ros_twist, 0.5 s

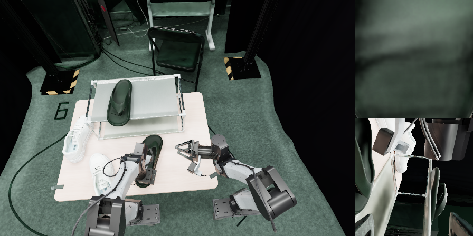R 237 14 165, 21 97 -13, -2 14 99, 65. L 156 199 29, -2 0 -100, -21 -98 0, 87. Camera -89 42 995, 51 -3 -86, -8 -100 -1

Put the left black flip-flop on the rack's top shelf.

right_twist: {linear: {x: 0.000, y: 0.000, z: 0.000}, angular: {x: 0.00, y: 0.00, z: 0.00}}
right_gripper: {position: 0.065}
left_twist: {linear: {x: 0.044, y: 0.045, z: 0.114}, angular: {x: 0.00, y: 0.01, z: -1.20}}
left_gripper: {position: 0.061}
